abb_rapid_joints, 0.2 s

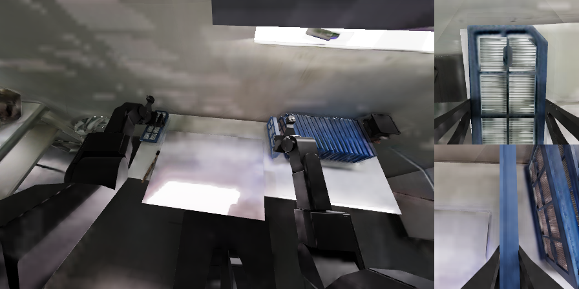R joints -1 4 0 -96 -7 -2 65, 525 -218 88, 53 3 -85, -1 -100 -4, 17. L joints 35 -23 -3 40 15 -24 -57, 654 392 45, 31 -5 -95, -15 -99 1, 86. Torso joints 31. Base. Camera 218 26 634, 47 5 -88, 4 -100 -3
T_ROB_R: MoveAbsJ [-1.3,4.4,0.4,-95.8,-6.8,-1.5,65.3], vmax, fine, tool0;
T_ROB_R: g_MoveTo 17.1;
T_ROB_L: MoveAbsJ [34.7,-22.7,-2.6,39.6,15.0,-24.0,-57.0], vmax, fine, tool0;
T_ROB_L: g_MoveTo 85.8;
Set_torso [30.5];
Set_base [0.0,0.0,0.0];

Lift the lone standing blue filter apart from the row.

T_ROB_R: MoveAbsJ [-0.3,2.7,0.4,-98.6,-12.2,-0.6,66.1], vmax, fine, tool0;
T_ROB_R: g_MoveTo 0.0;
T_ROB_L: MoveAbsJ [29.2,-22.6,-0.5,50.5,16.8,-21.4,-62.7], vmax, fine, tool0;
T_ROB_L: g_MoveTo 72.3;
Set_base [-0.1,0.0,0.0];
